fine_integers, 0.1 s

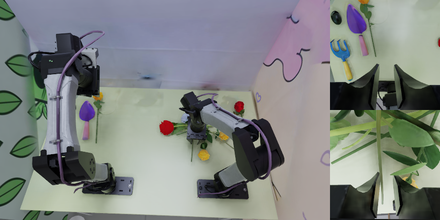R 193 -123 33, 10 -5 -99, -10 -99 4, 23. L 268 269 269, 48 0 -88, 0 -100 0, 26. Camera -157 0 870, 52 1 -86, 3 -100 0
19337,-12349,3307,30922,-1535,1656,2264,26815,26911,26859,-30423,-19,-7734,2577

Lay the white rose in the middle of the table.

20981,-11528,2334,31219,-1474,2605,2166,26803,26902,26865,-30422,-10,-7755,2590
